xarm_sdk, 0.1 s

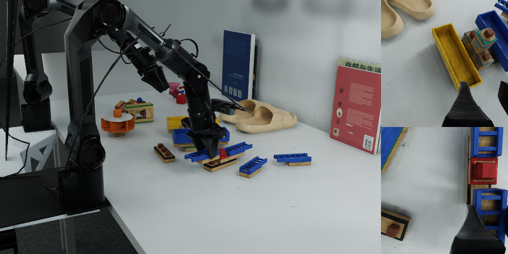R 321 -270 54, 25 6 -97, 26 -97 1, 31. L 340 51 157, 48 -47 -74, -65 -76 5, 38. Camera -200 -1169 451, 44 84 -30, 89 -46 1
right.set_servo_cartesian([320.7, -269.5, 53.7, 179.6, -14.8, 15.0])
right.set_gripper_position(263)
left.set_servo_cartesian([339.9, 51.1, 156.7, 175.8, -42.0, -37.7])
left.set_gripper_position(327)

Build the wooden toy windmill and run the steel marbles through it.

right.set_servo_cartesian([323.3, -268.6, 51.7, 179.4, -15.2, 15.1])
right.set_gripper_position(0)
left.set_servo_cartesian([339.9, 51.0, 156.6, 175.8, -42.0, -37.7])
left.set_gripper_position(324)
